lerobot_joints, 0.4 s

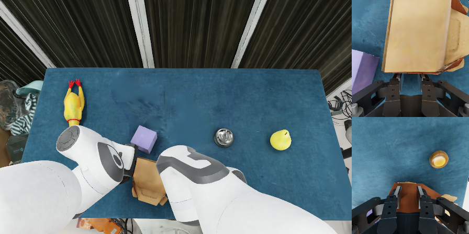R joints 23 10 20 -151 107 168 -3, 322 25 51, 12 45 -89, -97 26 0, 27. L joints -19 4 10 -158 -49 155 89, 361 175 49, -3 -31 -95, -99 12 0, 27. Camera 215 13 890, 38 2 -92, 4 -100 0
{"right_j1.pos": 23.1, "right_j2.pos": 9.8, "right_j3.pos": 19.7, "right_j4.pos": -150.8, "right_j5.pos": 107.3, "right_j6.pos": 168.3, "right_j7.pos": -3.3, "right_grip.pos": 32, "left_j1.pos": -19.0, "left_j2.pos": 4.5, "left_j3.pos": 10.0, "left_j4.pos": -157.6, "left_j5.pos": -49.5, "left_j6.pos": 154.7, "left_j7.pos": 89.2, "left_grip.pos": 31}

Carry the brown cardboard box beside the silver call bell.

{"right_j1.pos": 23.8, "right_j2.pos": 11.8, "right_j3.pos": 20.2, "right_j4.pos": -148.4, "right_j5.pos": 106.2, "right_j6.pos": 170.0, "right_j7.pos": -0.7, "right_grip.pos": 31, "left_j1.pos": -20.0, "left_j2.pos": 3.6, "left_j3.pos": 9.2, "left_j4.pos": -158.5, "left_j5.pos": -49.6, "left_j6.pos": 155.4, "left_j7.pos": 86.9, "left_grip.pos": 32}
